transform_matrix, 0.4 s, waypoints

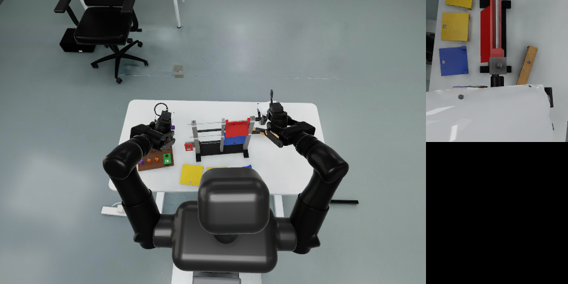R 504 -164 299, 0 33 -95, 99 11 4, 17, tips -54 118 196, -56 173 188, -64 128 153, -84 130 144, -104 131 134. L 476 257 257, -1 -15 -99, 100 5 -1, 17, tips 38 129 191, 45 178 196, 56 130 159, 76 134 150, 96 137 141. Camera -93 30 1190, 47 2 -88, 3 -100 -1
right matrix: -0.117 0.993 0.002 0.504 0.939 0.110 0.326 -0.164 0.324 0.040 -0.945 0.299; gripper: 0.017; thumb: -0.054 0.118 0.196; index: -0.056 0.173 0.188; middle: -0.064 0.128 0.153; ring: -0.084 0.130 0.144; little: -0.104 0.131 0.134
left matrix: -0.047 0.999 -0.005 0.476 0.988 0.045 -0.149 0.257 -0.149 -0.012 -0.989 0.257; gripper: 0.017; thumb: 0.038 0.129 0.191; index: 0.045 0.178 0.196; middle: 0.056 0.130 0.159; ring: 0.076 0.134 0.150; little: 0.096 0.137 0.141

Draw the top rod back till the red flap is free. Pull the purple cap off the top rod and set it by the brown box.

right matrix: -0.118 0.993 0.002 0.504 0.938 0.111 0.328 -0.164 0.326 0.040 -0.945 0.299; gripper: 0.000
left matrix: 0.130 0.991 -0.040 0.459 0.987 -0.133 -0.090 0.291 -0.095 -0.028 -0.995 0.147; gripper: 0.000
